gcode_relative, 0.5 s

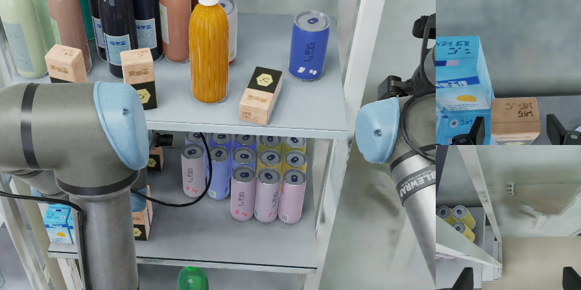R 375 -342 442, 50 -1 -87, -2 -100 0, 88. L 582 185 107, 67 0 -74, 0 -100 0, 66. Camera -419 -55 1145, 69 5 -72, 7 -100 0

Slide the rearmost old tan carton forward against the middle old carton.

T2 G91 G1 X2.5 Y0.3 Z-2.2 A0.4 B0.1 C0.1 S29.6
